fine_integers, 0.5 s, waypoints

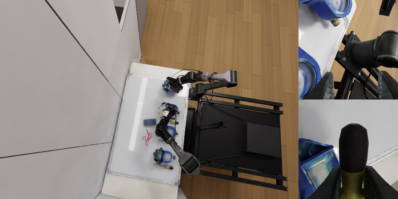R 255 -288 203, 58 6 -81, 81 -16 57, 19. L 212 -104 245, -32 -79 -52, -52 -31 80, 38. Camera 342 119 1288, 4 -24 -97, -99 -16 0
25454,-28774,20341,20341,17688,7162,1875,21215,-10418,24524,19654,-7798,-83,3768

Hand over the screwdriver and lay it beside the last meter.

24537,-23299,21755,15912,20413,8549,0,21420,-10678,25287,19457,-7766,51,3758
